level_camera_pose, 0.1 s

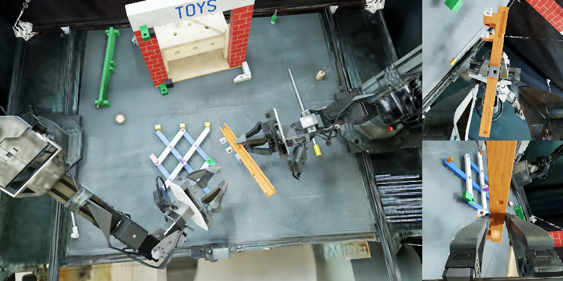R 69 706 227, -93 31 -21, -37 -86 36, 19. L 16 687 144, 61 22 76, -39 -75 54, 43. Camera 818, -1 95 32, 100 1 0
R517677307407531479463414536019 L504672286561522576461425554043

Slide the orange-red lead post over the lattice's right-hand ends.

R517676306407529478464414537006 L508669285566511574462420546044
